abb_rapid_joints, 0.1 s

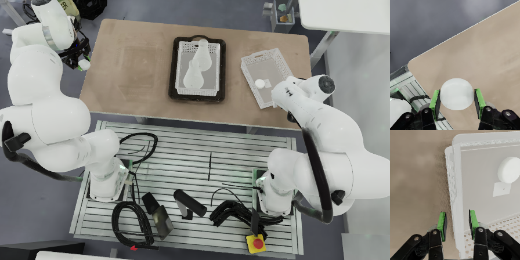R joints -11 -32 15 -171 36 155 -140, 379 -408 59, 32 13 -94, 86 37 34, 34. L joints 26 -21 -8 -137 -4 117 -42, 415 535 174, 0 1 -100, 90 -44 0, 51. Camera -240 -9 1137, 37 1 -93, 8 -100 2
T_ROB_R: MoveAbsJ [-11.1,-31.8,14.8,-170.8,35.9,155.5,-140.0], vmax, fine, tool0;
T_ROB_R: g_MoveTo 33.7;
T_ROB_L: MoveAbsJ [25.7,-21.0,-7.7,-137.3,-3.8,116.7,-42.5], vmax, fine, tool0;
T_ROB_L: g_MoveTo 51.2;

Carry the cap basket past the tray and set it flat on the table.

T_ROB_R: MoveAbsJ [-11.1,-32.1,15.0,-170.8,35.8,155.0,-139.8], vmax, fine, tool0;
T_ROB_R: g_MoveTo 0.2;
T_ROB_L: g_MoveTo 10.8;
